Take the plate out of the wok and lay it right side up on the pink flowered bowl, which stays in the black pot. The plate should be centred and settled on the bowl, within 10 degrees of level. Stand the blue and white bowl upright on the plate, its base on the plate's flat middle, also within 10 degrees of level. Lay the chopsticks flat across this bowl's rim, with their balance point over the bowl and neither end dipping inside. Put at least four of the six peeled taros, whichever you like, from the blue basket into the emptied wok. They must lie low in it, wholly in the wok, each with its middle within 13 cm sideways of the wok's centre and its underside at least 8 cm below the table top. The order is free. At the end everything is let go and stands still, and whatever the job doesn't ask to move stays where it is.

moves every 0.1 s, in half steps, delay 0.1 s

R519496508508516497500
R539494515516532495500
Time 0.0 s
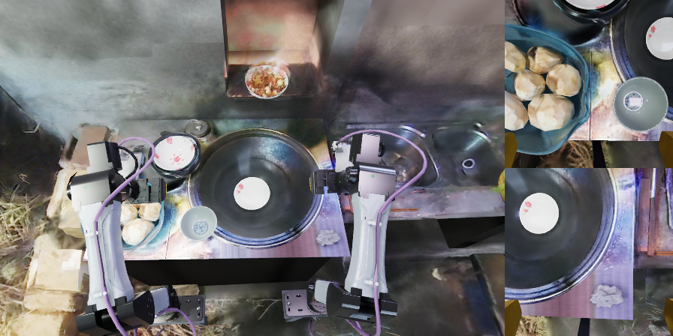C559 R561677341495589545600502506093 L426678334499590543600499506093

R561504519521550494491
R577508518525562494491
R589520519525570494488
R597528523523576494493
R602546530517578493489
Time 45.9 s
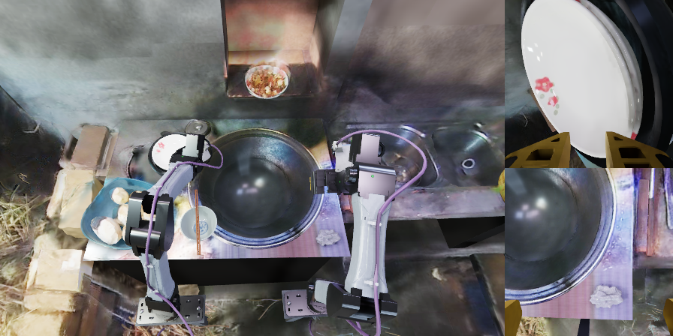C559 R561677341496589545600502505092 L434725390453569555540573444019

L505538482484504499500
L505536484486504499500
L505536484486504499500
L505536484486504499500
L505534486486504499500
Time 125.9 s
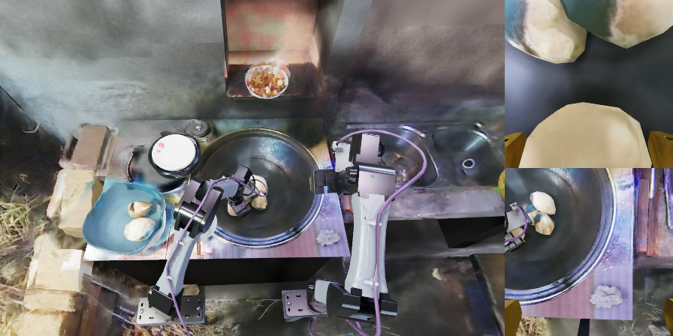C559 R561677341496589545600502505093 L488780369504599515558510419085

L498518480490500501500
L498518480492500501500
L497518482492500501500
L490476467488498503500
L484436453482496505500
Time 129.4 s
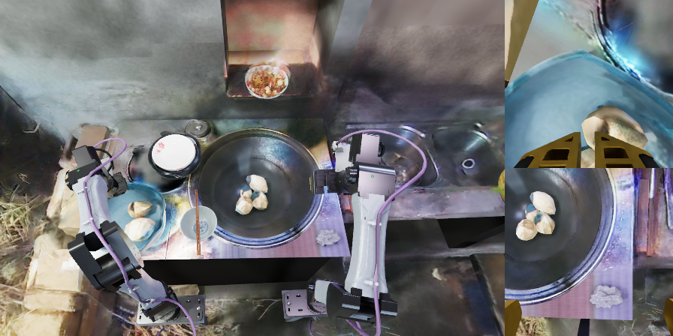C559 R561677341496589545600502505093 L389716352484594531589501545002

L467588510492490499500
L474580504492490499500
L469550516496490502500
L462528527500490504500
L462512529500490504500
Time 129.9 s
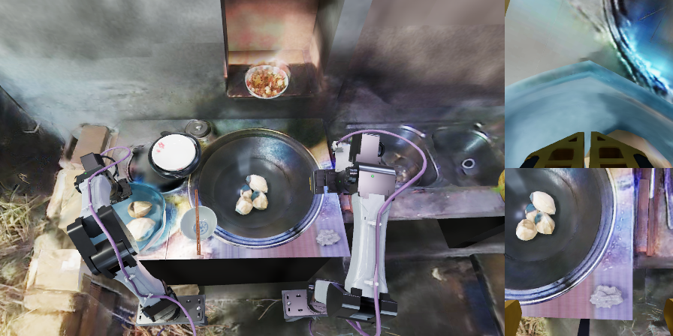C559 R561677341496589545600502505093 L386732354487596525589500546000

L462498531500490504500
L468492524498492504500
L475498512494492502500
L477500514494492502500
L477500518496492502500
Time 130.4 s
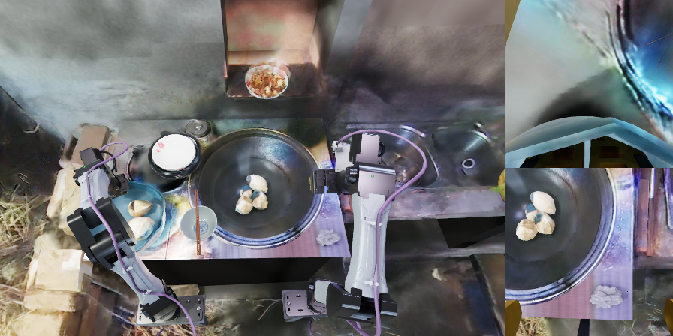C559 R561677341496589545600502505093 L382733360487596524588501547000

L480506523502496502500
L487512519506500500500
L489512513
L489510513
L489510513
L489510513
L489510513
L489510513
L489510513
L491510513
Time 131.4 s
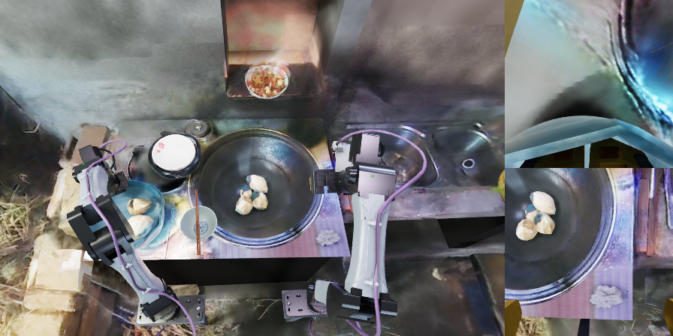C559 R561677341496589545600502505093 L381733362487596523588501547000

L491508509
L494502506
L496500502
L496500502
L496500500
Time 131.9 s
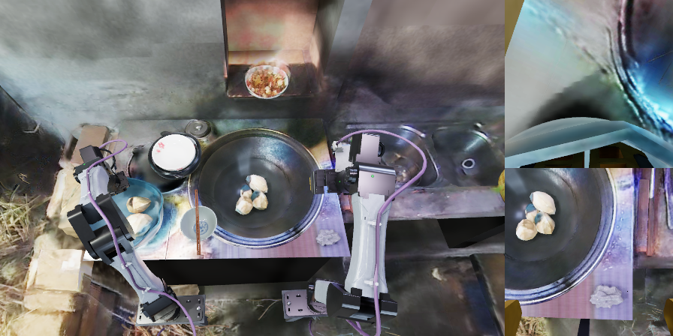C559 R561677341496589545600502505093 L380735363487596524588500547000

hold
hold
hold
hold
hold
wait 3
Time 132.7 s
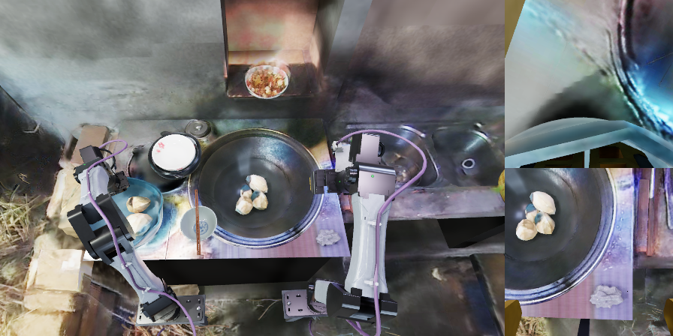C559 R561677341496589545600502505093 L380735363487596525588500547000

L514466469496500500500
L533436438492502497500
L544406427492506499500
L550378422494508502500
L553352430501508510500
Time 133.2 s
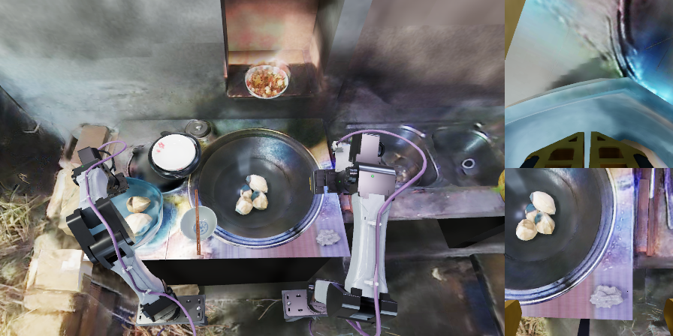C559 R561677341496589545600502505093 L382729359486596526588500547000

L557346434503508514500
L586370420501504516500
L615394410499502518500
L644432403497502518500
L652460399497498514500
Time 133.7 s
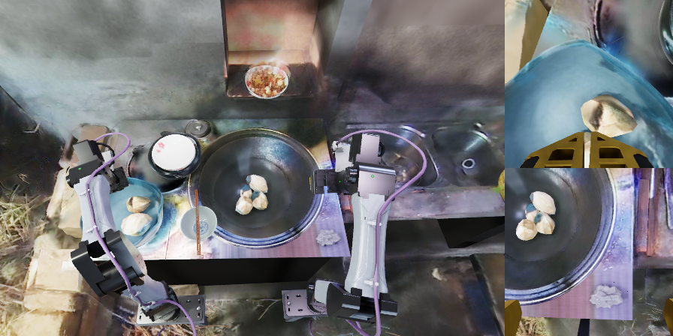C559 R561677341496589545600502505093 L395704352477590537591506542000

L648482399497494514514
L640490396497492514506
L634494404501490514505
L627494409505490516500
L626502419509492517510
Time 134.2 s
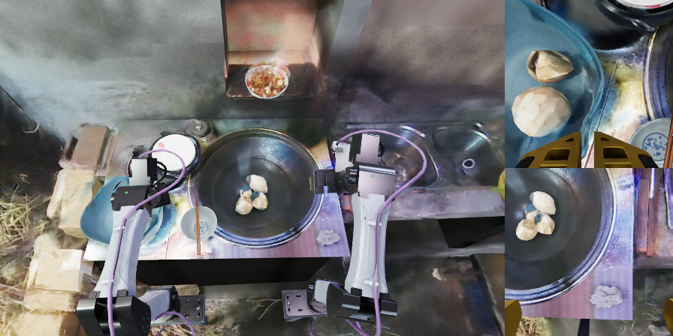C559 R561677341496589545600502505093 L429701339475587543594511532004

L626510427509494517509
L619526439505498518515
L612536448502502522510
L593542465504498520512
L576536474509498515507
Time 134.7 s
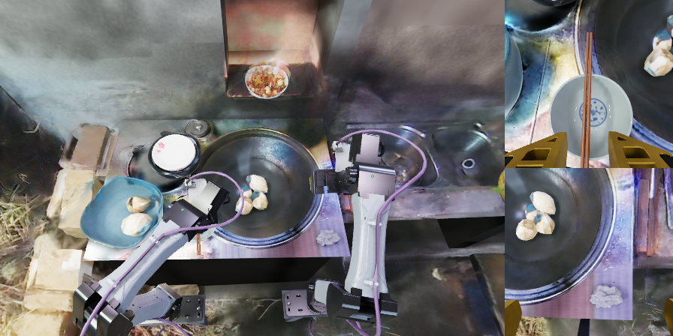C559 R561677341496589545600502505093 L464706331478583551597515518025

L553532484515496509508
L548532496518498505505
L518542495511496509500
L495548492507494513500
L483530489501496512500
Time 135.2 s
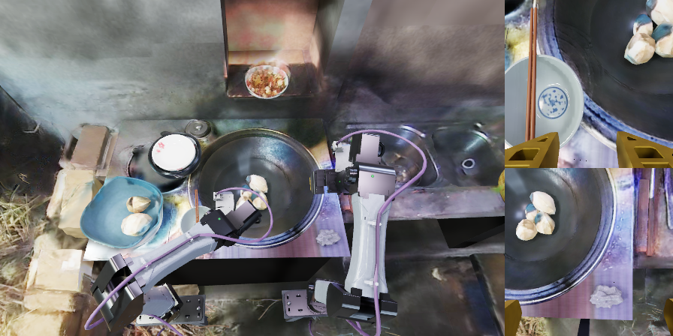C559 R561677341496589545600502505093 L478718328478582553597518514034

L489512487499500508500
L493494491502500506500
L491492489502500506500
L487494487499500508500
L487494487499500508500
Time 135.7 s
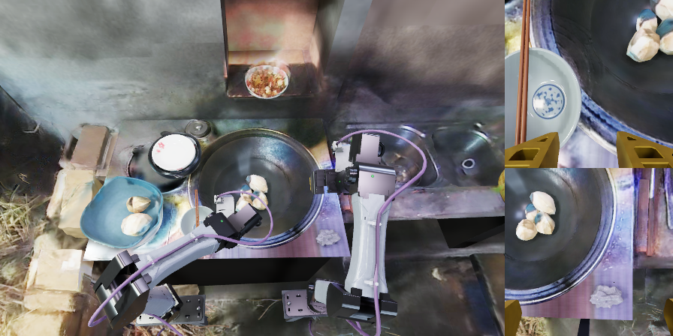C559 R561677341496589545600502505093 L478722328477582553597518515034

L487494487499500508500
L485494487499500508500
L485494487499500510500
L485494485499500510500
L485494485497500510500
L485494485497500510500
L485494487499500510500
L485494487499500510500
L485494487499500510500
L485494487497500510500
L485494487499500510500
L483494487499500510500
L483494487499500510500
L481494487497500510500
L481494489499498510500
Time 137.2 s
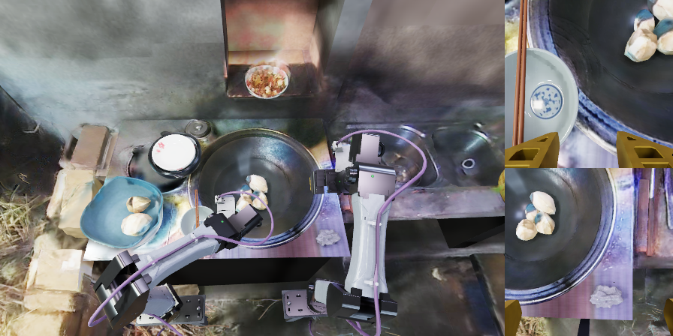C559 R561677341496589545600502505093 L478722328478582553597518514034

L474520502499498510500
L467544516499498508500
L464558523499500508500
L469554532500500506500
L485540533
L492530529
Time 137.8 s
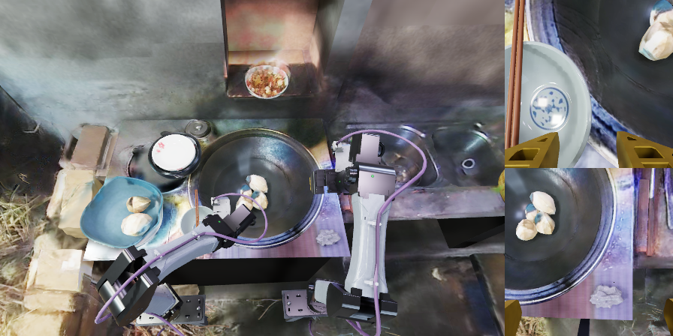C559 R561677341496589545600502505093 L473731331474582551597521516034

L492524523
L493516515
L493514512500504504489
L491512509500504504489
L487514507500502506494
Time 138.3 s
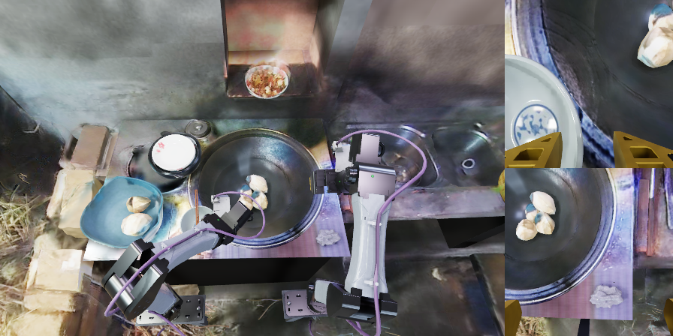C559 R561677341496589545600502505093 L473736335476581553597519515027

L485514507
L487514507
L487512507
L488508503
L488504499
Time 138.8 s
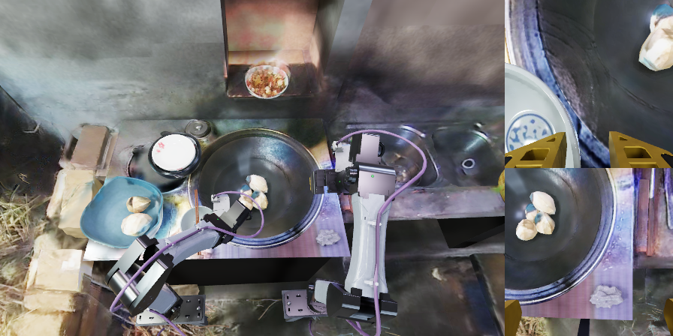C559 R561677341496589545600502505093 L472739337476581553597519514024

L490502497498500504490
L490502495498500504490
L492502495498500504494
L492502495
L492502495
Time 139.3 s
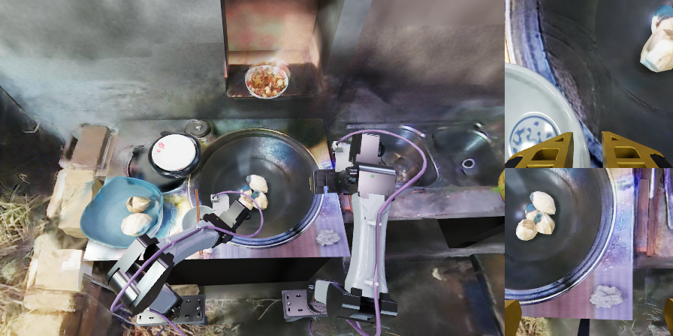C559 R561677341496589545600502505093 L472739337476581554597519515015

L492502495
L492502495496502504494
L492502495496502504494
L494500496
L496500496
L496500496
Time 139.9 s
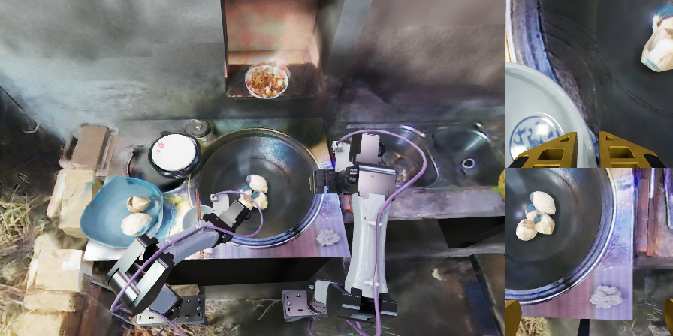C559 R561677341496589545600502505093 L471739337476581553597520514009

L496500496
L494500496498500504491
L494500496498500504491
L496500496498500502492
L496500496498500502492
L496500496498500502492
L496500496
L496500496
L496500496
L496500496
L496500496
L496500496
L496500496
L496500496
L496500496
L496500496
L496500496
L496500496
L496502496
L489462485494500504492
L480424476489500507492
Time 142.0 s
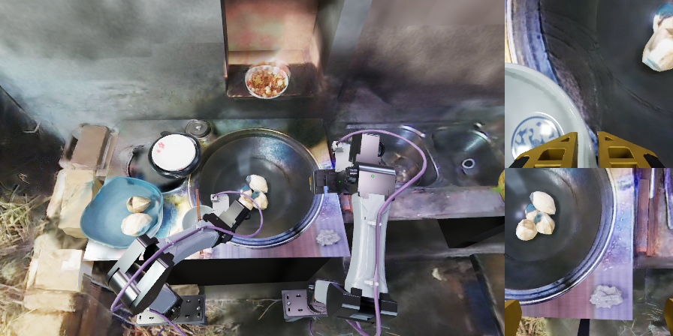C559 R561677341496589545600502505093 L471739337475581553597521514009

L481394481489502507492
L485376491494504506493
L487360515502508504493
L488354529504512504493
L484372557502518506493
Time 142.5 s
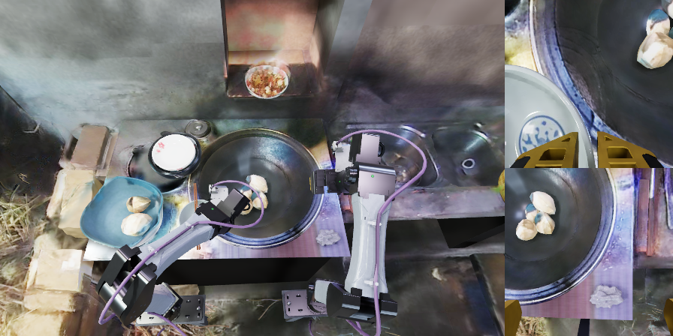C559 R561677341496589545600502505093 L472723338477584550597520510008

L482392579500524506493
L468416610504526504493
L464434634508530505493
L449454645508532505493
L444460656510534503493
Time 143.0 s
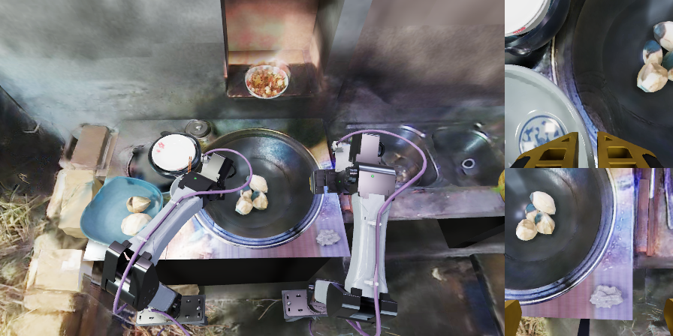C559 R561677341496589545600502505093 L465708356482585549598519502008

L440464662510532503493
L437464664510532503493
L445466646510528501493
L448468624506526502493
L463468593506522502493
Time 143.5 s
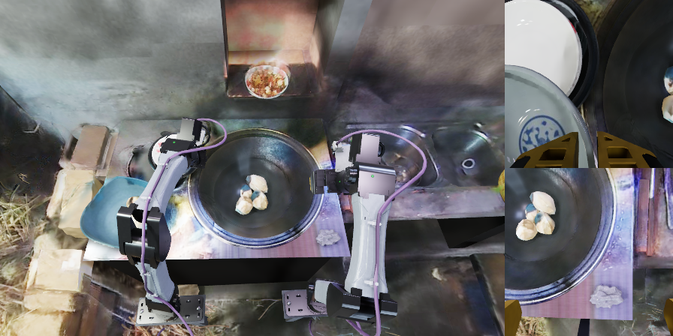C559 R561677341496589545600502505093 L449710385488587548598519490008

L474470574506518502493
L484474555506516500493
L486474547506514500493
L486476547508512501493
L484478549510510501493
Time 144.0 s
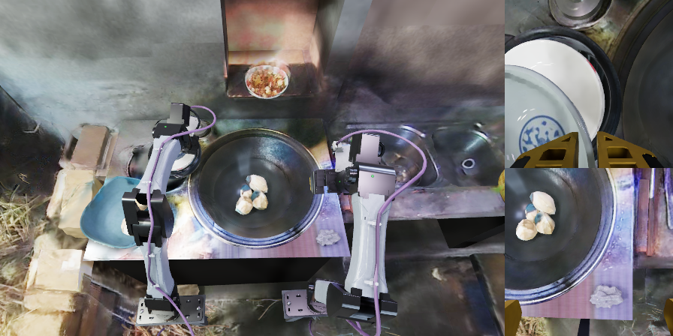C559 R561677341496589545600502505093 L443710398493587548597518482008

L484480553516508501493
L486480557518506501493
L488498547516504501493
L493510544516504501493
L497500534516504501493
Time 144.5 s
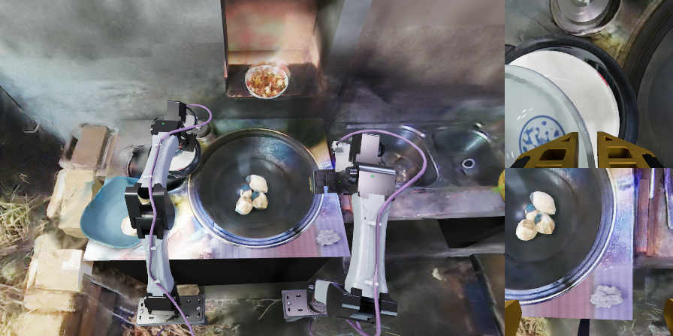C559 R561677341496589545600502505093 L440715403494588547596518479008

L498492530516502501493
L498478530516502501493
L498474532518502501493
L498474530516502501493
L498474530516502501493
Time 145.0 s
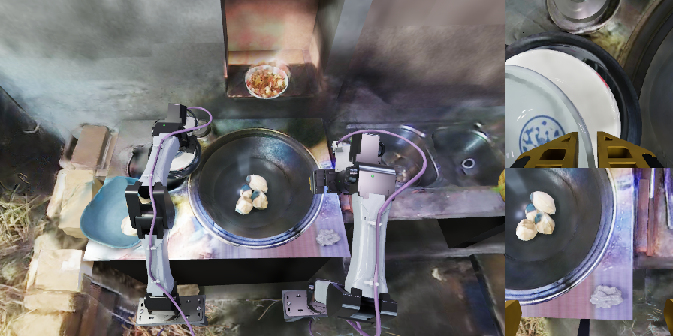C559 R561677341496589545600502505093 L440717403494588547596518479008

L498476528516502501493
L498474528516502501493
L498474528516502501493
L498476528516502501493
L498476528516502501493
L498476528516500501493
L498476528514500501493
L496476526514500501493
L496476526514500501493
L496474526516500501493
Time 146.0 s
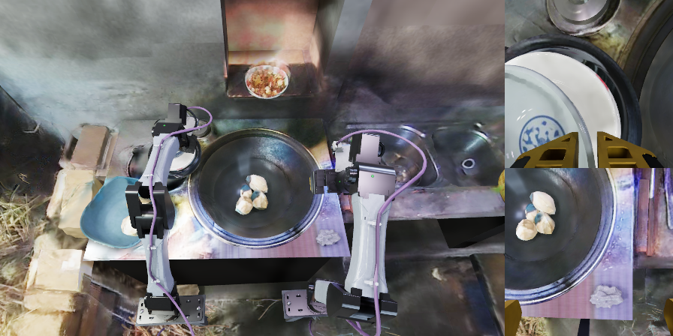C559 R561677341496589545600502505093 L440718403495588547596518478008

L498474526516500501493
L496474526516500501493
L496474526516500501493
L496472526516500501493
L498472526516500501493
L496472526516500501493
L496472526516500501493
L498472526516500501493
L496472526516500501493
L494490524520500504493
L492502521522500506493
L493506517523500508493
L492472523532500506493
L492470523528500506493
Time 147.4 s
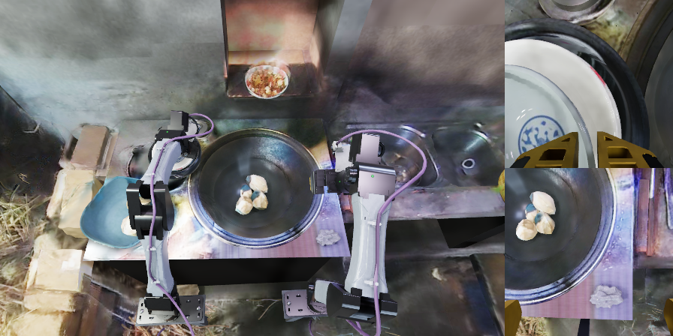C559 R561677341496589545600502505093 L440725402494588548596519478008

L492476523524500506493
L494480522520500506493
L495484518516500503493
L497488514514500503493
L497494510512500501493
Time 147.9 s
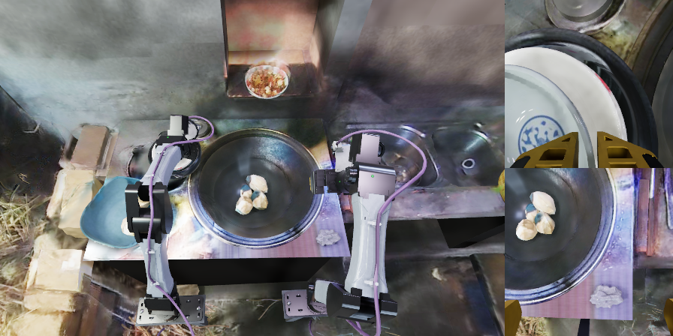C559 R561677341496589545600502505093 L439725404492584554595523479008

L497498508510498501493
L498496506508498501493
L498496504
L500496502
L500496502
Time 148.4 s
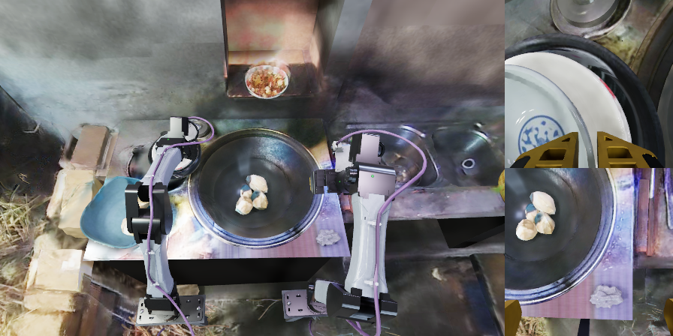C559 R561677341496589545600502505093 L439726405491582557595525480008

L500496500
L500496500
L500496500
L500496500
L500496500
L500496500
L500496500
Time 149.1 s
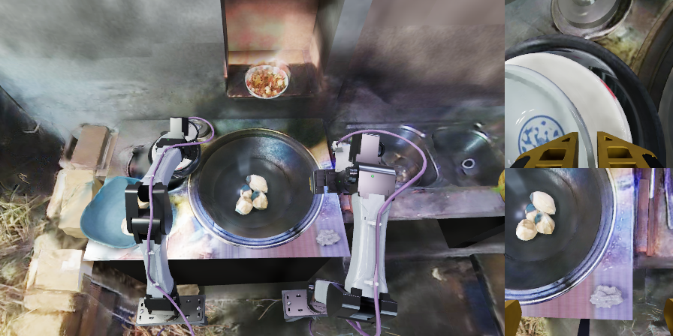C559 R561677341496589545600502505093 L439726405491581558595525481008

L500496500
L500496500
L500496500
L500496500
L500496500500500500514
L500496500500500500506
L500496500
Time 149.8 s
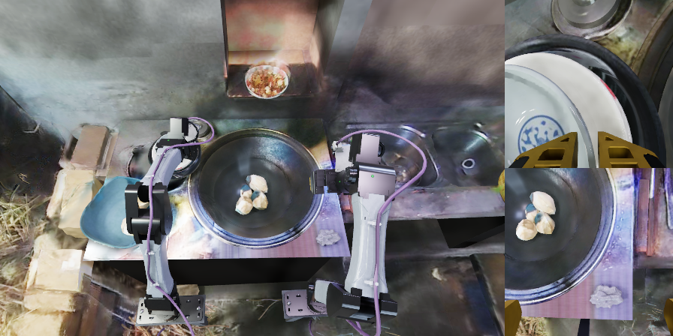C559 R561677341496589545600502505093 L439726405491581558595525481013

L500492502
L500492502
L500492502
L500492502
L500492502502500500518
L500492502502500500518
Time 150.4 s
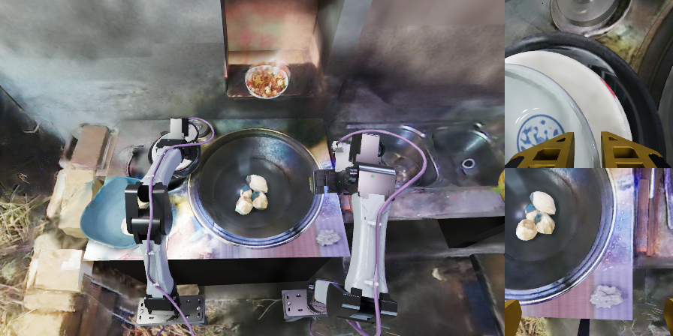C559 R561677341496589545600502505093 L439726405491581558595525480017

L500492502502500500510
L500492502
L500492502
L500492502
L501478484498500500500
L502466468496500500500
L506446450
L507434440
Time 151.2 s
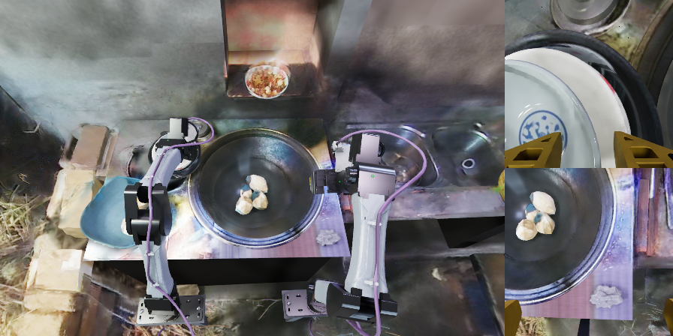C559 R561677341496589545600502505093 L439724403491582557595525480031

L506418418494498500505
L506412400490496501505
L506410390488494501509
L509412388490494501507
L510418400494494502509
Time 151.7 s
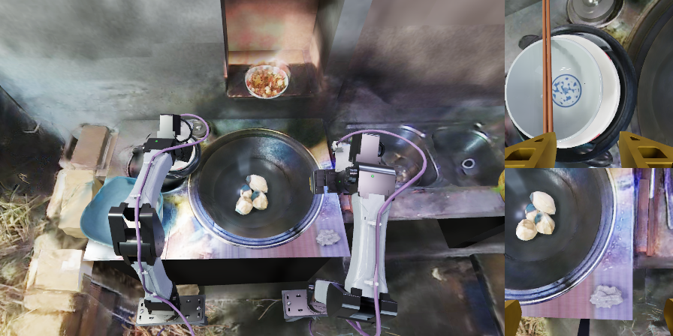C559 R561677341496589545600502505093 L439704389491581558595524482040

L509426412496496504506
L505438436498496504505
L503444454502496504500
L509486487498500502500
L515520511494506500500
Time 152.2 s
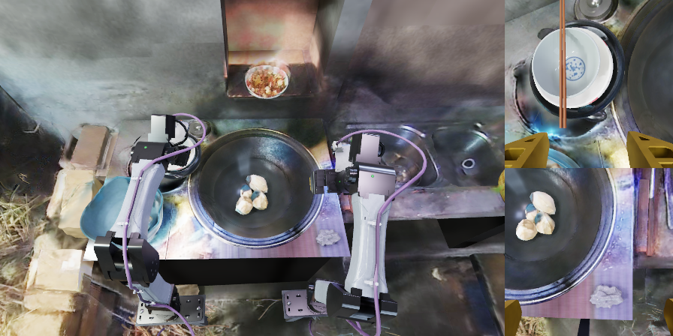C559 R561677341496589545600502505093 L440690376490580560596525484049

L515524515494506500500
L515524515496506500500
L513520513496504502500
L511518513
L511518513
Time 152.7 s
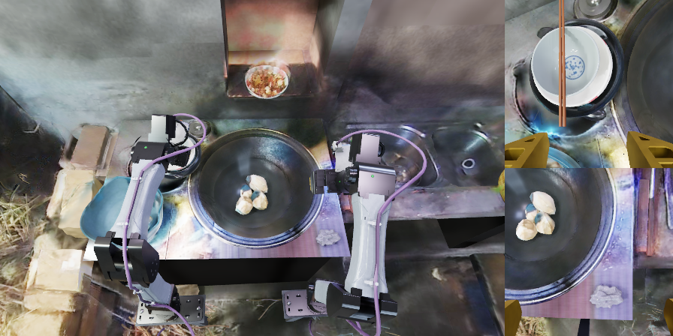C559 R561677341496589545600502505093 L440690376490580559596525484049

L511518513
L511518513
L511518513
L509516513
L505508510
L502498506
L502492506
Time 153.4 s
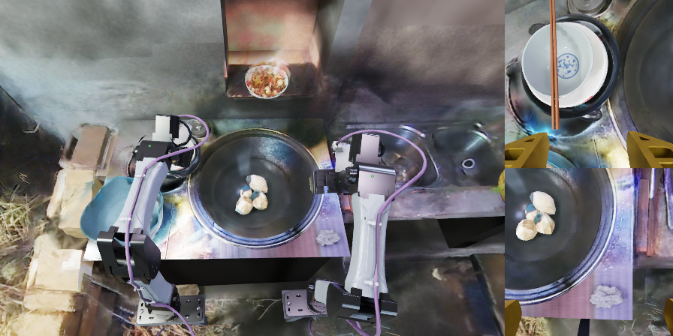C559 R561677341496589545600502505093 L441693377490582557595524482049

L502492506
L502492506
L502492506
L502492506
L502492506
L502492506
L500492506
L500494504
L500496504
L500496504
L500496504
L500496504
L500496504
L500496504
L500496504
hold
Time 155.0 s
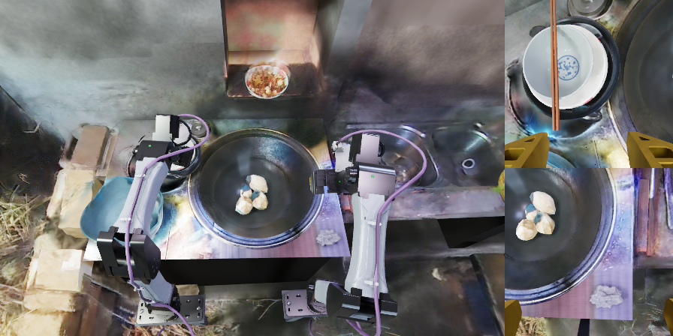C559 R561677341496589545600502505093 L442693378490581558595524482049

hold
hold
hold
hold
hold
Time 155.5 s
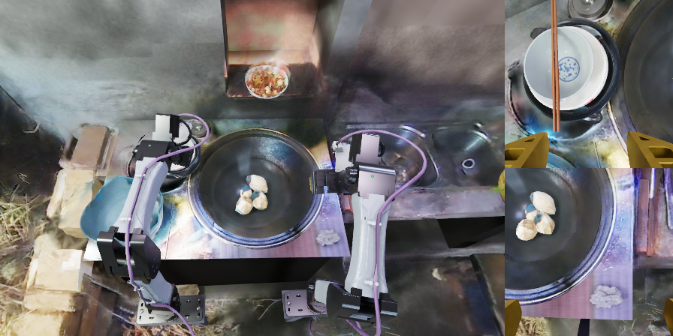C559 R561677341496589545600502505093 L442692378490581558595525482049

hold
hold
hold
hold
hold
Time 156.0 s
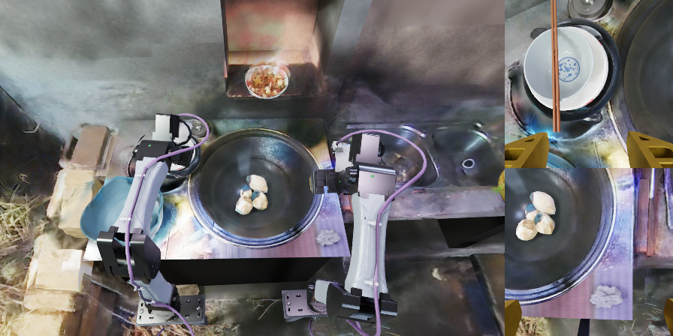C559 R561677341496589545600502505093 L442692378490581558595525482049

hold
hold
hold
hold
hold
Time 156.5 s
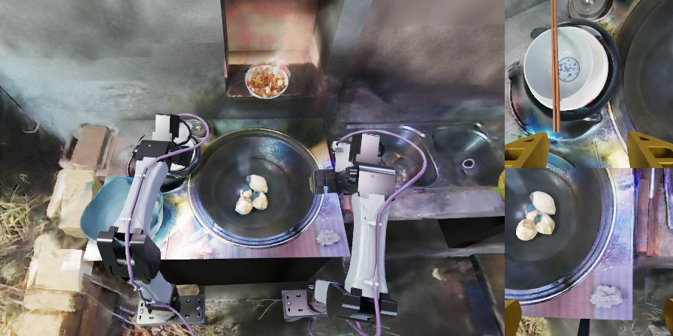C559 R561677341496589545600502505093 L442692378490581558595525482049

done
